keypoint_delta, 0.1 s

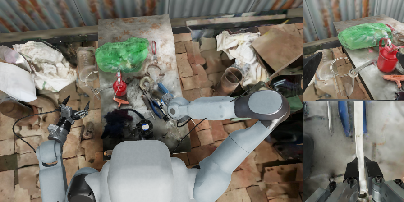R 99 1196 338, -7 99 13, 85 -1 53, 9. L -353 1047 398, 25 27 93, 96 2 -27, 101. Camera 1276, 0 94 34, 100 0 0

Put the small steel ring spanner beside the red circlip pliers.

R499498537506500508492500497
